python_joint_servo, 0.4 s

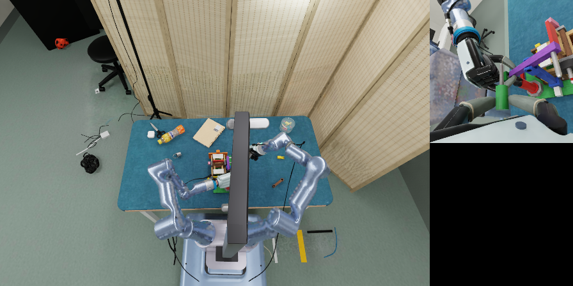R joints 71 -48 36 -85 118 49 242, 379 -108 250, -53 67 -52, 72 2 -70, 15, tips -6 77 131, -4 117 139, -12 86 85, -30 86 81, -49 91 78. L joints -79 -83 13 -109 73 66 87, 336 -27 161, 71 -9 -70, -4 -100 9, 13, tips -8 77 132, -6 115 139, 5 86 85, 23 87 81, 41 93 78. Camera -154 43 1403, 49 1 -87, -1 -100 -1
right.servo_j([1.232, -0.836, 0.635, -1.486, 2.057, 0.852, 4.229])
right.gripper.move(0.015)
right.move_thumb(-0.006, 0.077, 0.131)
right.move_index(-0.004, 0.117, 0.139)
right.move_middle(-0.012, 0.086, 0.085)
right.move_ring(-0.030, 0.086, 0.081)
right.move_little(-0.049, 0.091, 0.078)
left.servo_j([-1.372, -1.450, 0.233, -1.897, 1.276, 1.152, 1.513])
left.gripper.move(0.013)
left.move_thumb(-0.008, 0.077, 0.132)
left.move_index(-0.006, 0.115, 0.139)
left.move_middle(0.005, 0.086, 0.085)
left.move_ring(0.023, 0.087, 0.081)
left.move_little(0.041, 0.093, 0.078)

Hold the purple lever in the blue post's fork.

right.servo_j([1.246, -0.862, 0.643, -1.440, 2.095, 0.891, 4.233])
right.gripper.move(0.000)
right.move_thumb(-0.006, 0.077, 0.132)
right.move_index(-0.004, 0.117, 0.138)
left.gripper.move(0.000)
left.move_thumb(-0.008, 0.076, 0.132)
